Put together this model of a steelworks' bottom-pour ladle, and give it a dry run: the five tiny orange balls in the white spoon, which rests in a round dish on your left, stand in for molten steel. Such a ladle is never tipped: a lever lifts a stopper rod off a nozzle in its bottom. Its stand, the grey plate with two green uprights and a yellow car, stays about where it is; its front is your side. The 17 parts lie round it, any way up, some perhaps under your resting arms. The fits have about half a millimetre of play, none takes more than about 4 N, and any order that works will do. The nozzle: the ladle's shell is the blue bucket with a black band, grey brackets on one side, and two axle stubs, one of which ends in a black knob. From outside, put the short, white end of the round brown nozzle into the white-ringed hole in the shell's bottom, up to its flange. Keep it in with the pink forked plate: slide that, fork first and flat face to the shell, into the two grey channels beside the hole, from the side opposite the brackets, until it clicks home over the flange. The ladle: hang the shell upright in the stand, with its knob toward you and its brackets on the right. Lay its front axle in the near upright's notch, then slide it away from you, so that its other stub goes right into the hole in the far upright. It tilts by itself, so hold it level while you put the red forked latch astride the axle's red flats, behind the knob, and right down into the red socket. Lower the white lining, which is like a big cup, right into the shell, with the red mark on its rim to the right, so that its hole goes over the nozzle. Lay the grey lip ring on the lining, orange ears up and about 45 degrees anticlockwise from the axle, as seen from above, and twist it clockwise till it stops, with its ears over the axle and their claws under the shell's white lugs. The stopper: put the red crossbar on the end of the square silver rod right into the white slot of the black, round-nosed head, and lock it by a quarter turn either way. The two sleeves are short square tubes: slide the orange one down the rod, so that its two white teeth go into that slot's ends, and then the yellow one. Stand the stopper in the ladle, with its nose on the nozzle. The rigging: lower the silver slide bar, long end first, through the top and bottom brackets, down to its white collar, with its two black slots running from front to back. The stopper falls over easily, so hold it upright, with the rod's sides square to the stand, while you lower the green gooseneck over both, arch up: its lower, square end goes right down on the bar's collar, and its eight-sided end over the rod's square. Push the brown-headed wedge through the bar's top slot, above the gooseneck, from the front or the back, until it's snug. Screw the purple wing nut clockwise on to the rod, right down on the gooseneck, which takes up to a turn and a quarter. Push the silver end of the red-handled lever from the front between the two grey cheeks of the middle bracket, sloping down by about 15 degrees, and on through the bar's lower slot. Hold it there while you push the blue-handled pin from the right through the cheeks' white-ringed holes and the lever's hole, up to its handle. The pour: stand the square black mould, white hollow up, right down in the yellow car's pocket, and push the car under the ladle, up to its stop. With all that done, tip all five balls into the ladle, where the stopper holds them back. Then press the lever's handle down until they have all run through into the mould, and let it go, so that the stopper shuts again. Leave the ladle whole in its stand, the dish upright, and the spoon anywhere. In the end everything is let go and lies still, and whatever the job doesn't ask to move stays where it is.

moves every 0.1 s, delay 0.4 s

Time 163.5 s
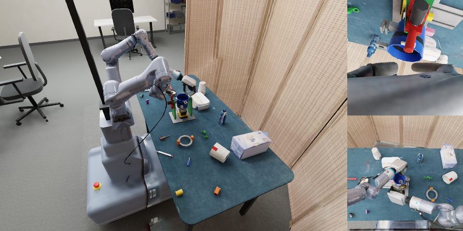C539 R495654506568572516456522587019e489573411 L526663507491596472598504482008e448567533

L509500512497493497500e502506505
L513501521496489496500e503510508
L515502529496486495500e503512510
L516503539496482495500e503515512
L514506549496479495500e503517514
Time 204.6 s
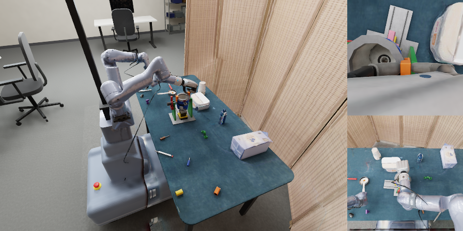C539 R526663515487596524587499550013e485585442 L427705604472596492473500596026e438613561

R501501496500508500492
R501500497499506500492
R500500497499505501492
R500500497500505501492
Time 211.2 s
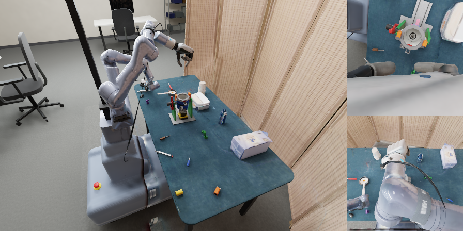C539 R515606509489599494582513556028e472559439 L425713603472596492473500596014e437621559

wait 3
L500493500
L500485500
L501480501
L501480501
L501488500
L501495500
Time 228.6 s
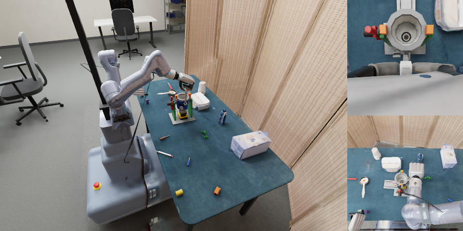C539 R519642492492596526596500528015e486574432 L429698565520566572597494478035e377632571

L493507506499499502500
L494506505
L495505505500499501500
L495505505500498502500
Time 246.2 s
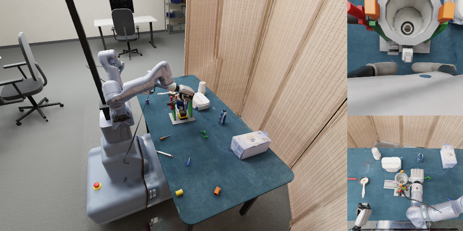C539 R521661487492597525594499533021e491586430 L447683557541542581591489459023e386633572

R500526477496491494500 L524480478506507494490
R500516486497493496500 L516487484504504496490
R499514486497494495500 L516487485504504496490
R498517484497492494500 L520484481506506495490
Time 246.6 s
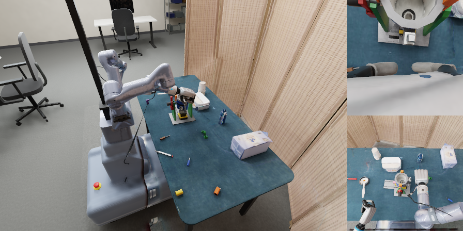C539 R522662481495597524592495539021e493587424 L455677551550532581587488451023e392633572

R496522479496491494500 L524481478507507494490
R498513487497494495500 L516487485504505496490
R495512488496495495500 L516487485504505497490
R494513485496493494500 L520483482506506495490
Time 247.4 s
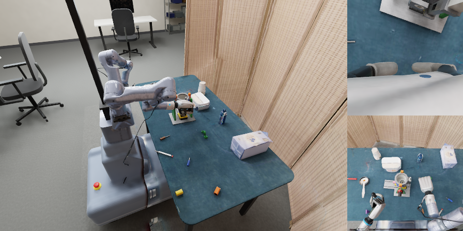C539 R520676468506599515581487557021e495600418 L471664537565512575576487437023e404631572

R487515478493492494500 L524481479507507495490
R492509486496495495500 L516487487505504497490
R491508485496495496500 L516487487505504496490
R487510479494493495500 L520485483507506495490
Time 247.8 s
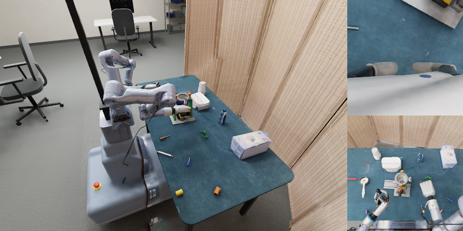C539 R517682461512599509574485565021e495607416 L479658531571501571570488430023e411629572

R484513474493492494500e493525478 L524481480508507494490
R490508484496495496500e494518476 L516487487505504496490
R488508484497496497500 L516487487505504495490
R484510479495494495500 L521485483507505494490
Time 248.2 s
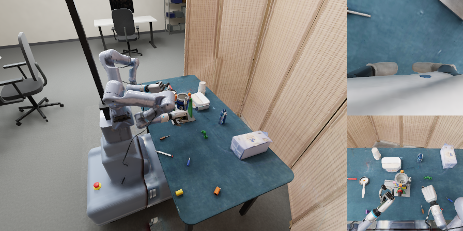C539 R513686454518598503567485573021e493614414 L487652525575491565564490424023e418625571

R481513474493493494500e488521474 L525482481508506494490
R488508483496495496500e490512472 L516488487506504496490
R487508483497496497500 L516487488506504496490
R485509478495494495500 L521485483507506495490
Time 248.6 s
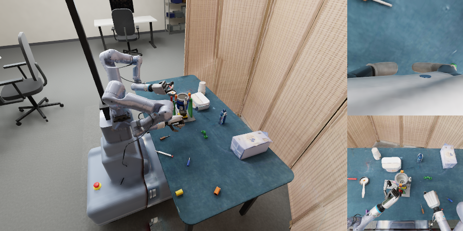C539 R507691445525597498560487579021e491622407 L495646518579480558558493419023e425621569

R480513475493493496500e484513472 L525481481508506493490
R487508484495496497500e487505471 L517488487506504495490
R487508483496496497500 L517488488506504496490
R484509479496494495500 L522485484507505495490
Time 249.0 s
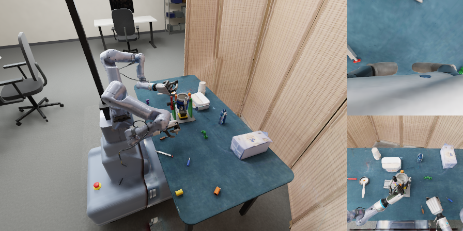C539 R501695437531595493552489585021e487628398 L503640512581470550551497414023e431616567

R481511475494494496500 L524481482507506494490
R487507484496496497500e483501474 L516487487506504495490
R490506487497497497500e483497472 L513489489505503496490
R491506486497497497500 L513491489505504497490
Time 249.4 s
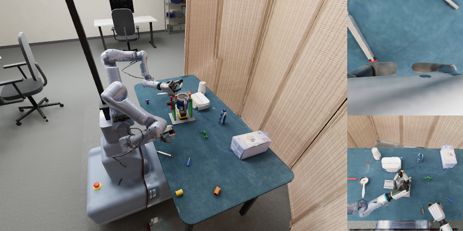C539 R495699428537592489545493589021e481632388 L512635506582460540545502411023e437610564

R491506487497497498500 L512490491505503496490
R493504490497497498500 L509493492504502496490
R494503492498498498500e490497486 L507495493502502498490
R495502494e489496484 L506496494502502499490
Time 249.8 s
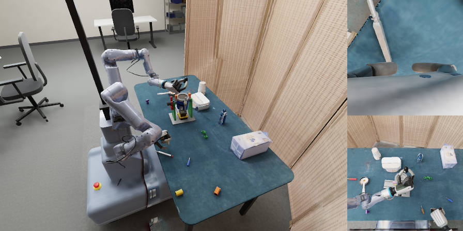C539 R489703421542589486540496592021e475634380 L519629500582453532539507408023e442606560

R497502494499499499500 L505496495502502498490
R497501495498498499500 L504496496502502498490
R497502494 L504496495502502498490
R496502494498499499500 L504496495502502498490
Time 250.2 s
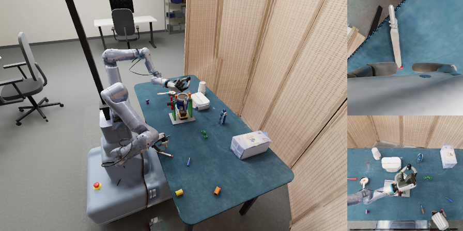C539 R486705417545588484536498593021e471634376 L523627498581449527537509408023e444603558

R498501496e493498492 L503498497
Re495497493 L500501498
R501499499 L499502498
hold
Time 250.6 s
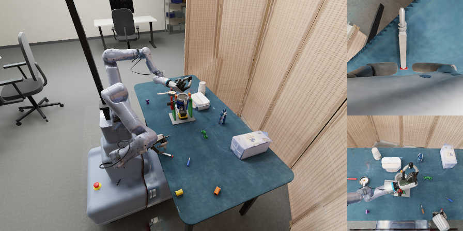C539 R485705415546587483535500594021e469634373 L525625496581446524535511407023e445602556

hold
hold
hold
hold
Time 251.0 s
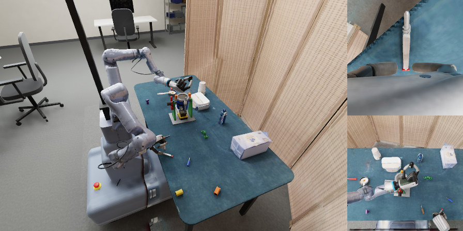C539 R484706414546587483534500594021e468633371 L526624496581446523535511407023e445602556

hold
L488508504498499505490
L476516509495498510490
L473520512494498512490
L473519512494498511490
L472518512493497511490
L473518512493497512490
L474518512493498512490
L473519512493498511490
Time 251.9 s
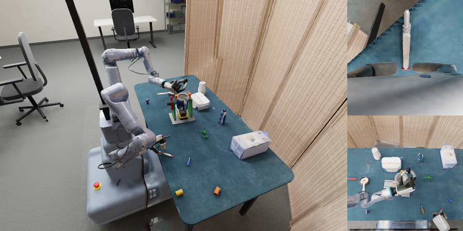C539 R485706414546587483534500594021e468633371 L517631498586457527535510407023e442602561

L473519511494498511490
L474520510494497511490
L474521510494497511490
L475522509493498511490
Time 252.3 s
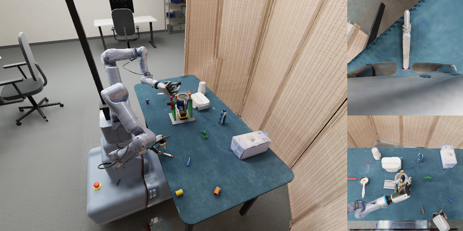C539 R485706414546587483534500594021e468633371 L505639502591474533536507407023e436604566

L477523508493498511490
L477524508493497511490
L478524508494498511490
L479526507494498511490
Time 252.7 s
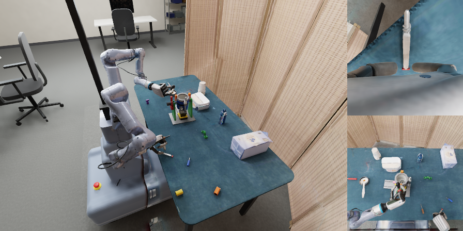C539 R485706414546587483534500594021e468633371 L495647505592491538538505408023e431608570

L480528507494497511490
L480528506494497511490
L482528507494497510490
L483530506493498511490
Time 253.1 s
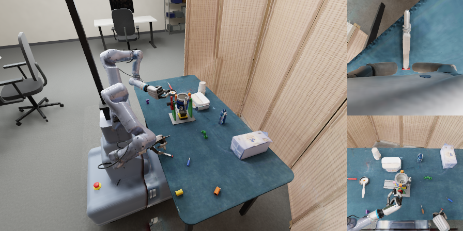C539 R485706414546587483534500594021e468633371 L485658508591509540540503408023e426612572

L484531506494498511490
L485531506495497510490
L485532505494497510490
L485533505494497510490
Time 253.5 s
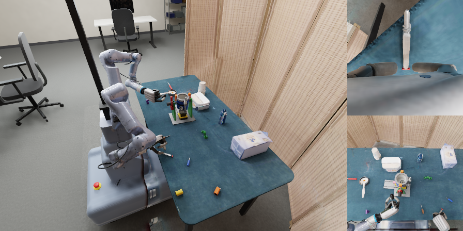C539 R485706414546587483534500594021e468633371 L477670510587527541543501410023e422618573

L491519504497498506490
L492519504497498506490e500507496
L489527505495497509490e499510495
L486532505495497510490
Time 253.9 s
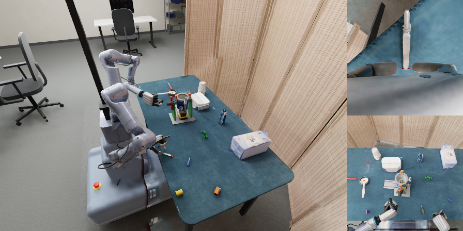C539 R485706414546587483534500594021e468633371 L471683512580544541545499411023e419623572

L491520504497498506490
L494517504498499505490
L494520503497499505490
L493520503497498505490
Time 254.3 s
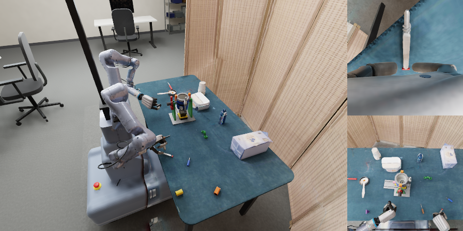C539 R485706414546587483534500594021e468633371 L466693513573555540548499412023e417627570

L494516502498498504490
L496513503498499503490
L498508502
L499506501
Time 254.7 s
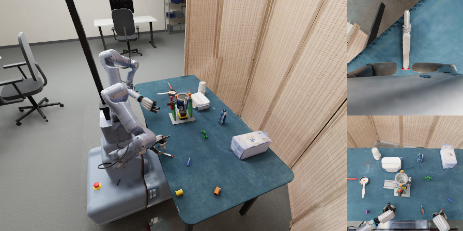C539 R485706414546587483534500594021e468633371 L463701514568563538549499413023e416630569

L499506500
L499507501
L500507501
L500507500
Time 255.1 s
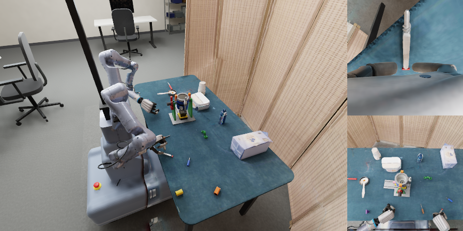C539 R485706414546587483534500594021e468633371 L462706515566566537550499413023e415633568

L500506500
L500503500
hold
hold
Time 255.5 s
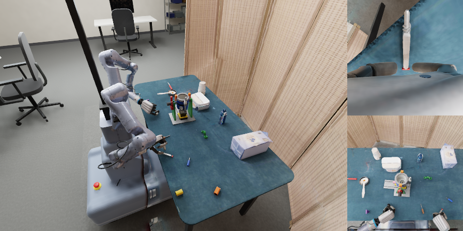C539 R485706414546587483534500594021e468633371 L462709515566566537550499413023e414635566

hold
L499501501
L499503501500499501490
L500504500
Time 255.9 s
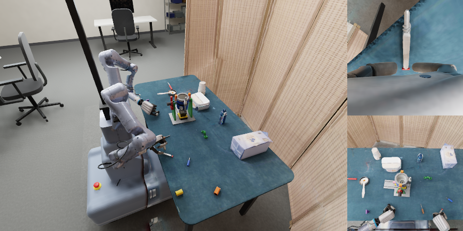C539 R485706414546587483534500594021e468633371 L462710515566566537550499413023e413636566

L500504500
L500504501
L500504501
L500500500
L500500500500500500490
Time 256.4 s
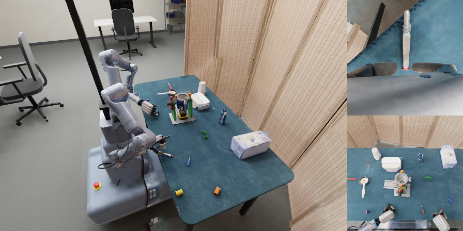C539 R485706414546587483534500594021e468633371 L462711515565566537550499414023e413636566

hold
hold
hold
hold
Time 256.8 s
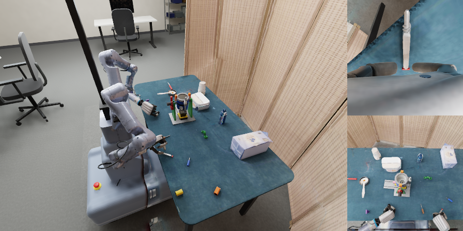C539 R485706414546587483534500594022e468633371 L462711515565566537551499414023e413637565

L500500500500500500514
L500500500500500500508
hold
hold
hold
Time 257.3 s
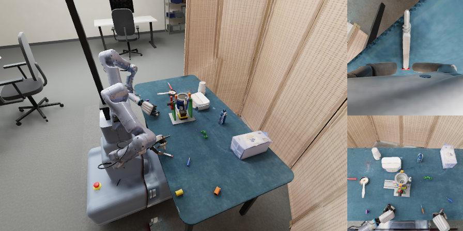C539 R485706414546587483534500594022e468633371 L462711515566566537551498414023e413637565

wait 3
L500500500500500500518
L500499500500500500518
L500499501496500507509
L500498501493500514500
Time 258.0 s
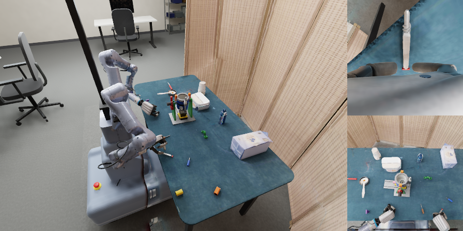C539 R485706414546587483534500594022e468633371 L462711515566566537551498414023e413636565

L503496502492500515500
L503496501492500515500
L503497502493500515500
L502497502492500515500
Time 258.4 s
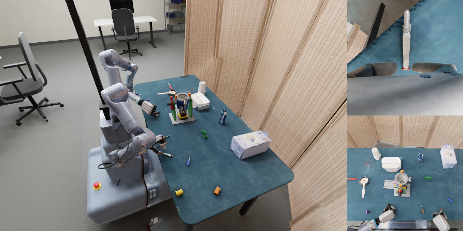C539 R485706414546587483534500594022e468633371 L461711515560572534551498414034e415634566

L502497502492500514500
L502497502493500514500
L502498502493501515500
L503498502492501515500
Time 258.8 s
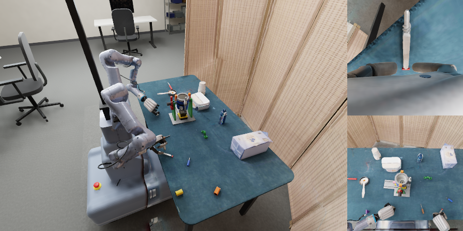C539 R485706414546587483534500594022e468633371 L462711515541588523552498414034e423624569

L503499502493501514505
L503500502493501514505
L502500502493501514500
L503500503493501513500
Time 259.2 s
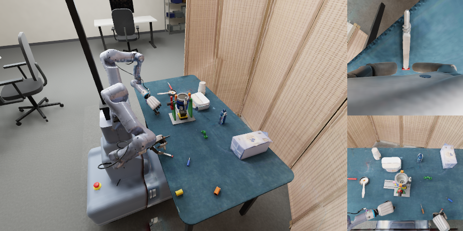C539 R485706414546587483534500594022e468633371 L462710515519598510553498415034e429615569

L503500502493502514500
L503500501492502514500
L502501500492502513500
L501502501493502513500
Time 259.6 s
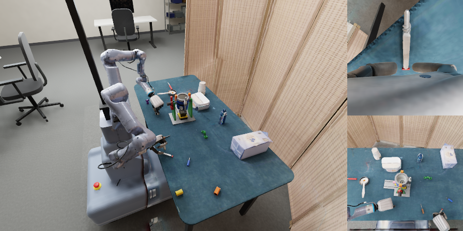C539 R485706414546587483534500594022e468633371 L462710515493600494554499416036e435611566

L502501500492501514500
L502501500492501514500
L501501500496502507500
hold
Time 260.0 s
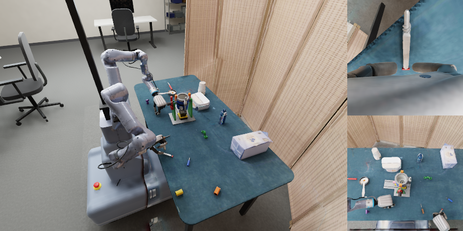C539 R485706414546587483534500594022e468633371 L463710516474595483554500416036e438612563

hold
hold
hold
hold
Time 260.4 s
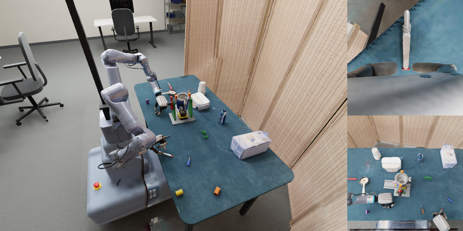C539 R485706414546587483534500594022e468633371 L463710516460588475554501416036e438617560

hold
hold
L501502499
L501504499
L501503499499500499486
L500502500499500500486
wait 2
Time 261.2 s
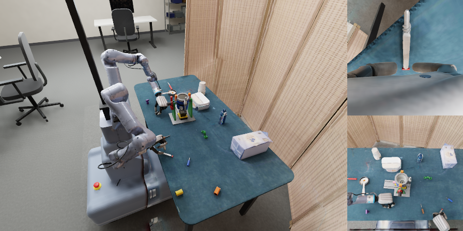C539 R485706414546587483534500594022e468633371 L463711515460588475553500415036e438618560

hold
hold
L500500500500499500494
L500500500500500500494
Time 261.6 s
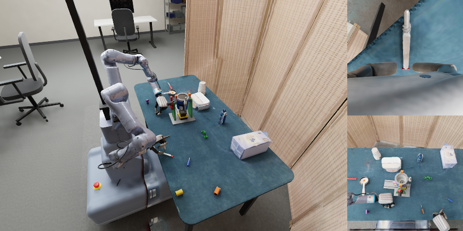C539 R485706414546587483534500594022e468633371 L464711515460588475553500415030e438619559

hold
hold
hold
hold
L500500500500500500480
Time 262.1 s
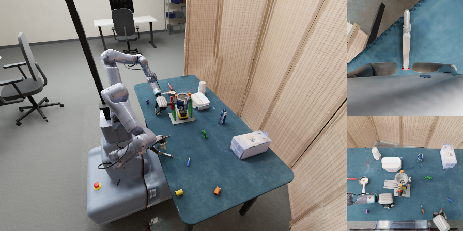C539 R485706414546587483534500594022e468633371 L463711515460588475553500415024e437619559

L500500500500500500480
L500500500500500500483
L500500500500500500483
L500500500500500500483
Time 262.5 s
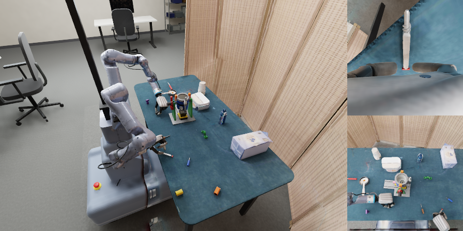C539 R485706414546587483534500594022e468633371 L464711515460588475553500415024e438619559

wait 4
R504507498 L500487500
R508513496500500499500 L500475499
R507512497 L505466499497497502490
R505509498 L508464498493495505490
R503507499 L508469498493496504490
R503506499 L509470497492497504490
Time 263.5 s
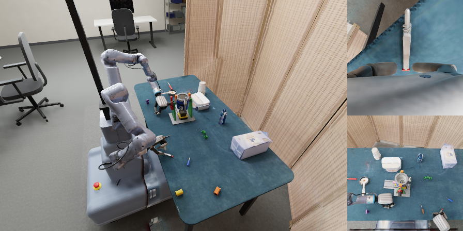C539 R486707414547587483534500594022e468634371 L463708515460588475553500415023e438616560

R503507500 L509466496490496506490
R503506499 L510469497492496504490
R501503500 L509469496492496504490
L509466495490496505490
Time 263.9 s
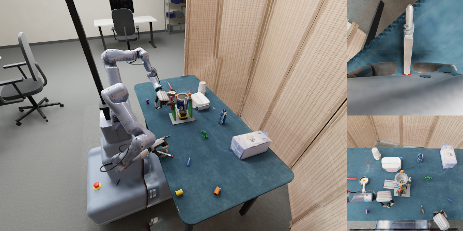C539 R488711413547586483534500594022e467635372 L465695514455582465557496418023e440607562

L510469496491496504490
R500501501501500500487 L510470495491496504490
R500502501501500500487 L511467493489496506490
R500502500 L510470494490497505490
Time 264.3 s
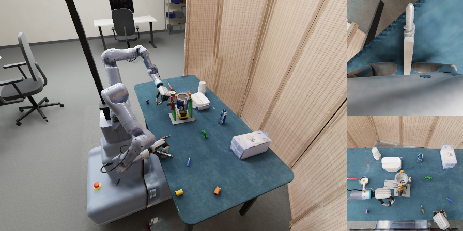C539 R489712412547586483534500594022e466636372 L468682513451572451563490423023e440603562

R500502500500500500496 L511471493491498504490
L512468491490498506490
L511473492491498504490
R499501499500500500494 L512474491491499505490
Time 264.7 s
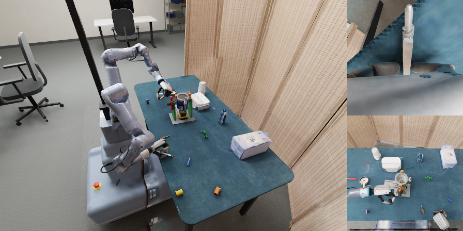C539 R489713413548586483534499594015e466636373 L471670510449560438568485429023e440600563

R499501499500500500494 L514471488489499507490
L513475489491499504490
L512477488491499505490
L514473486489500507490
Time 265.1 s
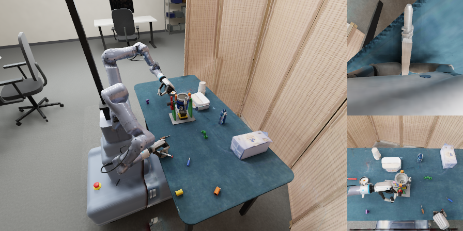C539 R489713413548586483534499594009e466637373 L475659507446546429572482433023e441597562

L512478488491500505490
L513478487491500505490
L515474484489500508490
L513480486492500505490
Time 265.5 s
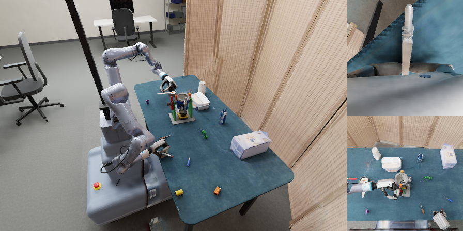C539 R489713413548586484534499594009e466637373 L480648502443529423575479437023e442597560

L513481487492500506490
L516476484490500509490
L513480486492500505490
L513481486493500505490
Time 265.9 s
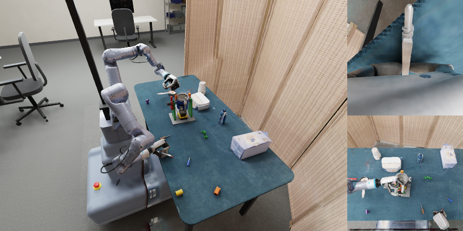C539 R489713413548586484534499594009e466637373 L485638497441512420577478440023e444597558

L514480486492501508490
L513480486492501506490
L507490492496500503490
L506491493496500503490
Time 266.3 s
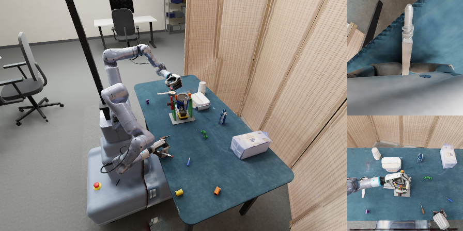C539 R489713413548586484534499594009e466637373 L491630491441494420580479443023e447596554

L507490493496500504490
L507490493496500503490
L506491494497500502490
L505493495497500502490
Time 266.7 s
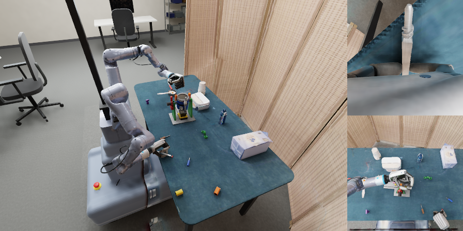C539 R489713413548586484534499594009e466637373 L494624487441483421580479444023e448596552

L504493495498500502490
L504494495498500502490
L504493496497500502490
L504494497
